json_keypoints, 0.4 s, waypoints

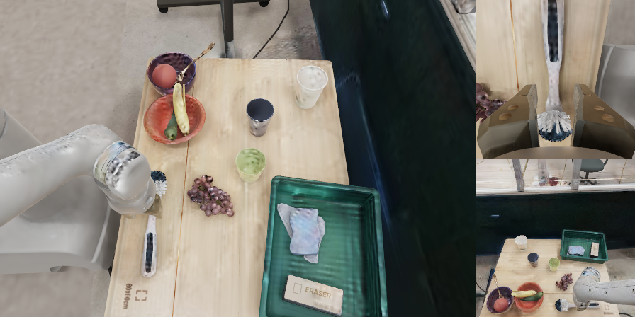R 350 -144 71, -1 0 -100, -100 1 1, 47. Camera 556 -406 853, 2 45 -89, 100 -4 0
{"arm": {"points": [350.9, -143.5, 191.1, 383.8, -144.0, 70.9, 316.5, -143.2, 71.3]}}

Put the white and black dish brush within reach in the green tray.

{"arm": {"points": [350.7, -142.7, 140.4, 383.7, -142.9, 20.2, 316.4, -142.3, 20.5]}}
